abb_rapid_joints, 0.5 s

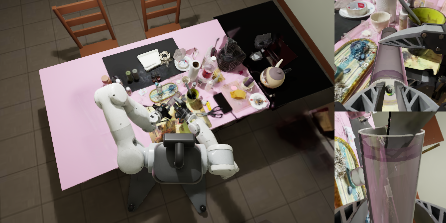R joints -99 -66 62 -103 -59 -10 -2, 426 3 107, 75 65 -8, 24 -17 96, 43. L joints 151 70 -109 -134 -111 -38 39, 364 44 131, 65 -45 -62, -57 -82 0, 10. Camera -47 52 1272, 31 0 -95, 3 -100 1
T_ROB_R: MoveAbsJ [-98.7,-65.6,61.5,-102.9,-58.9,-9.9,-2.1], vmax, fine, tool0;
T_ROB_R: g_MoveTo 43.2;
T_ROB_L: MoveAbsJ [151.3,69.5,-108.6,-134.0,-111.1,-37.6,39.1], vmax, fine, tool0;
T_ROB_L: g_MoveTo 10.4;

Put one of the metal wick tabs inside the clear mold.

T_ROB_R: g_MoveTo 25.4;
T_ROB_L: MoveAbsJ [151.5,69.4,-108.9,-133.9,-111.1,-37.3,39.1], vmax, fine, tool0;
T_ROB_L: g_MoveTo 25.4;
